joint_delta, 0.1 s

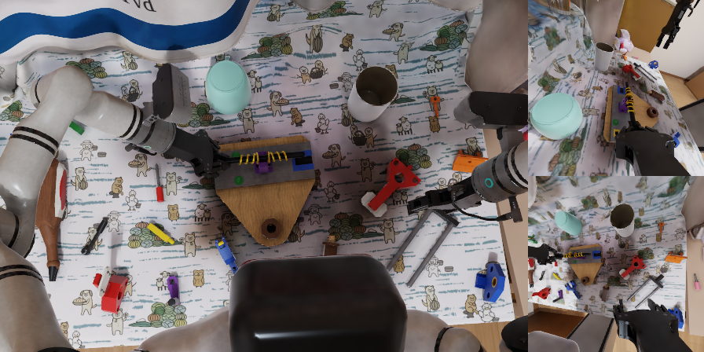R joints 22 64 -90 -116 -84 -105 225, 197 -252 194, -10 24 -96, 0 -97 -25, 64. L joints -44 -90 115 53 78 80 249, 320 91 93, -17 -64 -75, -95 -8 29, 12. Camera 109 28 964, 20 -1 -98, -7 -100 0

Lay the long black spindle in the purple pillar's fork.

L511489493472489502540488
